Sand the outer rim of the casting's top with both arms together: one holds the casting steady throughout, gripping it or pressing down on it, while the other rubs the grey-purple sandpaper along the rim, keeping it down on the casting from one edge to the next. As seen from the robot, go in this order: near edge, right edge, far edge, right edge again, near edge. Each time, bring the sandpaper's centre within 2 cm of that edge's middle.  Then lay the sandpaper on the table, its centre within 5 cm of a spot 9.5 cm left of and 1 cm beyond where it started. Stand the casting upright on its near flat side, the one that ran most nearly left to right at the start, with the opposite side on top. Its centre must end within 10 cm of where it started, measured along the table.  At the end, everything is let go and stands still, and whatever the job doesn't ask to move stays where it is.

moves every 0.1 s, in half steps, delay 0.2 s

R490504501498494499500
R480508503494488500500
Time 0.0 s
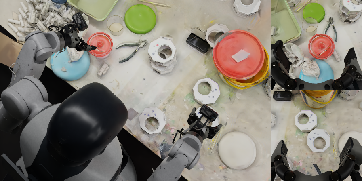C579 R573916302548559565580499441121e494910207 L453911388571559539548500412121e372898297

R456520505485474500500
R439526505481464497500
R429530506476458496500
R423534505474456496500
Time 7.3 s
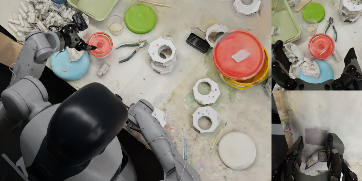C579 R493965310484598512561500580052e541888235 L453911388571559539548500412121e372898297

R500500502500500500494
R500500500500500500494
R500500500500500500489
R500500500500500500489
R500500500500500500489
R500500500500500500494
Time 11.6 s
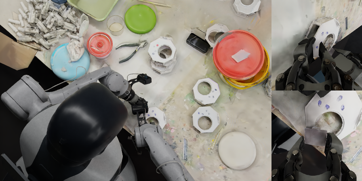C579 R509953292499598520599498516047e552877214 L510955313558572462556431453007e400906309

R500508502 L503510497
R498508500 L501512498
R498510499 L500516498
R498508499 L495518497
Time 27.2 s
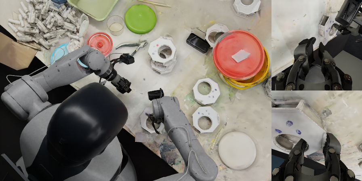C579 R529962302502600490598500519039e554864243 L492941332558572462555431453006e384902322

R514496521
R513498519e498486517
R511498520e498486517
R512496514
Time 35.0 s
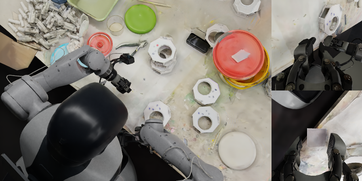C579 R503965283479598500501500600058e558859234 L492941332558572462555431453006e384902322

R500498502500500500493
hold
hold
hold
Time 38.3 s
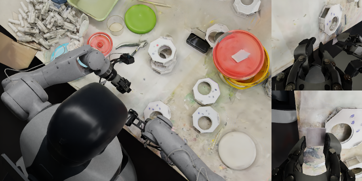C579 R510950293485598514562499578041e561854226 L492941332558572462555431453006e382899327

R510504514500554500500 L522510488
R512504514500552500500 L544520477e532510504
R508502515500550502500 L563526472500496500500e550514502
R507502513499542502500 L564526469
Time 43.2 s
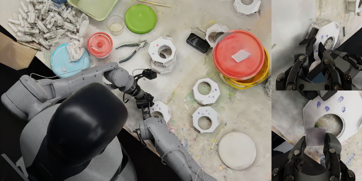C579 R515956299500598521598496518040e557866225 L517957319560571463555430454005e402905323

R541496490488502501500 L491516498
R545496497494504500500 L491516498
R544496503498504500500 L491516498
R543496508500504502500 L491516498
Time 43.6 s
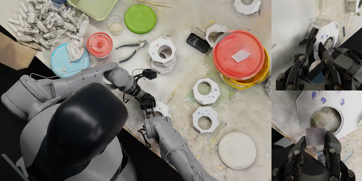C579 R519957296497599513598500519041e558865224 L517957319560571463554430454005e402905323

R544496510501504504500 L491516498
R542496512 L491516498
R543498516502504501500 L491516498
R540498521 L491516498
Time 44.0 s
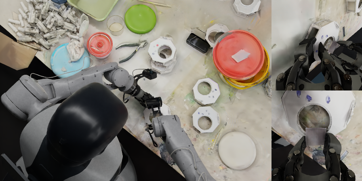C579 R525956297494599513598504519041e558864223 L517957319560571463554430454005e402905323

R539498523502504501500 L491516498
R533498525504502499500 L491516498
R530496529505502497500 L491516498
R527496532e495510512 L491516498
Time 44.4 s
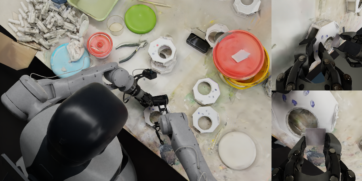C579 R530957300491599513598506518041e558863223 L517957319560571463554430454004e402905323

R526496537e494512518 L491516498
R513496536 L491516498
R507496537501502498500 L491516498
R503496536 L491516498
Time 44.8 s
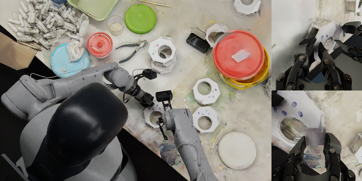C579 R534957305493599515598504518041e558864226 L517957319560571463554430454004e402905323

R500496539 L491516498
R497496538 L491516498
R493496537504500501500 L491516498
R488498534 L491516498
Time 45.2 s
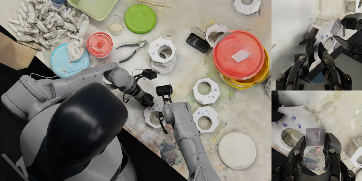C579 R535957311494599514598504517041e557865231 L517957319560571463554430454004e402905323

R486498533504500501500 L491516498
R481498530506500500500 L491516498
R476498527506502500500 L491516498
R493500506 L491516498
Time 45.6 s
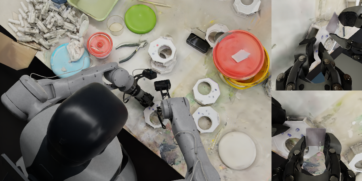C579 R532957317494598517598503518041e555866235 L517957319560571463554430454004e402905323

R511500487504500501500 L491516498
R522500472e507504461 L491516498
R526500464 L491516498
R520500464 L491516498
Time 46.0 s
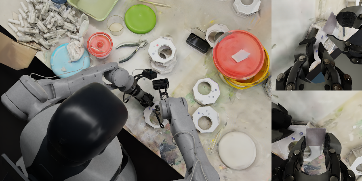C579 R531957318493598520598503518041e555867234 L517957319560571463554430454004e402905323

R519500462 L491516498
R512500460 L491516498
R506500459 L491516498
R498500461 L491516498
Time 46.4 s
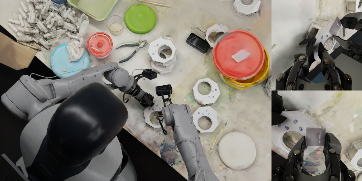C579 R534957311493598520598503518041e557867227 L517957319560571463554430454004e402905323

R495500462 L491516498
R489500464500500498500 L491516498
R485500465501500496500 L491516498
R478498469502500493500 L491516498
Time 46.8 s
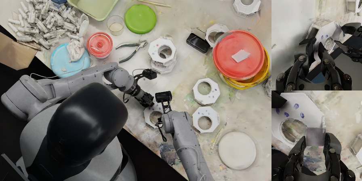C579 R533957304494598520598503517041e557866221 L517957319560571463554430454004e402905323

R474498471504500493500 L491516498
R467498477505500495500e494512477 L491516498
R466498482505500497500e493514479 L491516498
R462500487 L491516498
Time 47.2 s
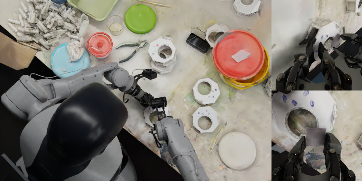C579 R529956299499597523598497517041e557866217 L517957319560571463554430454004e402905323

R463500491504500501500 L491516498
R467500498 L491516498
R469500500 L491516498
R476500502 L491516498
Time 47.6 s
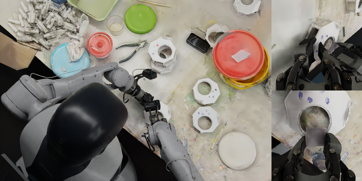C579 R522956297500597526598496517041e556868215 L517957319560571463554430454004e402905323

R484500502 L491516498
R489500505 L491516498
R487500505498500499500 L491516498
R485500508 L491516498
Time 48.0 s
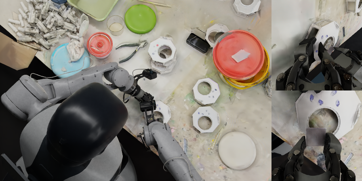C579 R518957297499597526598496517041e556870217 L517957319560571463554430454004e402905323

R485500508496500499500 L491516498
R487500507 L491516498
R489500507 L491516498
R495500503 L491516498
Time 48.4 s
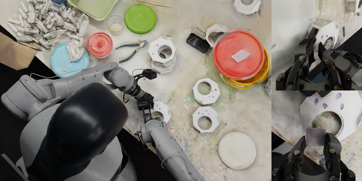C579 R516957298501597524598495517041e555871220 L517957319560571463554430454004e402905323

L491516498
L491516498
L491516498
L491516498
L491516498
L491516498
L491516498
L491516498
L491516498
L491516498
L491516498
L491516498
R500492500 L490500501
R500484500 L486484503
R500478502 L462462520
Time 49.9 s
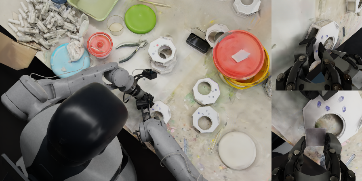C579 R515957299500597523598495517041e555871221 L517957319560571463555430455004e402905323

R508474506 L443446537
R508472506 L422440559504500499500
R508472506 L413436565
R502472510 L413432574514500498500
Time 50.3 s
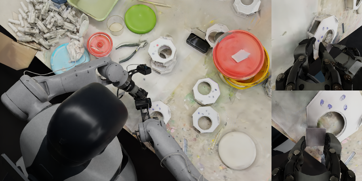C579 R514954298500597522598496518041e556870221 L508949324559572463556431454006e395903326

R499474513 L419430578522500498500
R471484530500502500500 L425428579530500496500
R446496547 L428428582536500495500
R412504570501498504500 L428430582540502494509
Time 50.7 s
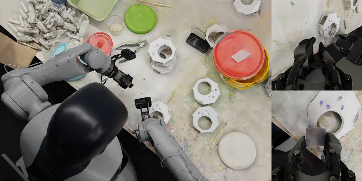C579 R513951299500598522598496517041e555870223 L492935339560575471555436447006e380896332

R395510580 L427434587542502494509
R384514587499500504500 L424442590546500493527
R384518587 L422450590550500493522
R407532581e420544584 L423464586550500495540
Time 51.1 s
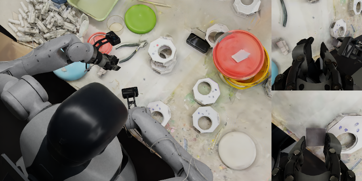C579 R497953311499598521599498516041e549876240 L478921357564577493551450430017e365887334

R429544576501500504500e421540563 L426474583550500495532
R456544555 L429482576548500494540
R471534540 L431486571546500494536
R487522522 L441492558536498497540
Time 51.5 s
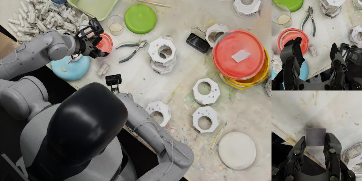C579 R481961326497598520599499517041e535883255 L465913375568570520548477416065e352878326

R497516511 L452496547530498496529e488496445
R501506506 L467498533520498497522e494502460
L476500520512498499511
L488500509506500500505
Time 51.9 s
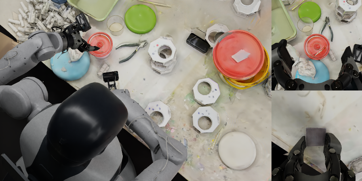C579 R478965329497598520599500517041e530886258 L455911386571560537548497412112e347875315

L494502501
hold
hold
R502500501500500500515
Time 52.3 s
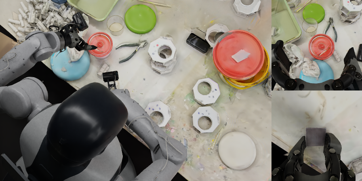C579 R478965329497598520599500517041e530886259 L453911388571559539548501412120e347875313

R502500501500500500515
R500500500500500500511
hold
hold
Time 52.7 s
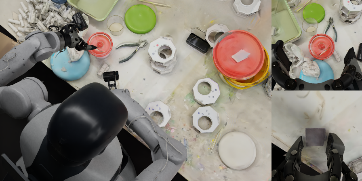C579 R478965330497598520599500516054e530886259 L453911388571559539548501412120e347875313

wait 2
R502484500
R501468498
R510440498
R517420496
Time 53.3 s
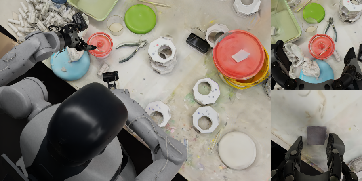C579 R478964329497598520599500516055e531885258 L453911388571559539548501412120e347875313

R554430486495500497500
R586450474489500497500
R614476463486502495500
R624490460484502496500
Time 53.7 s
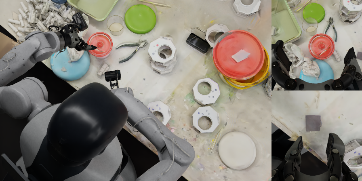C579 R483951326497599516599501517055e537879257 L453911388571559539548501412120e347875313

R629498455482502494500e556448459
R629498457484502494500e552444462
R630496459484500494500
R624498458484502494500
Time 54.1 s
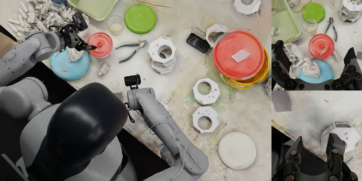C579 R505950317498600504598501518055e548871249 L453911388571559539548501412120e347875313

R603498466486504495500
R583498471489502497500e521460484
R557498481493502498500e517460496
R545496489
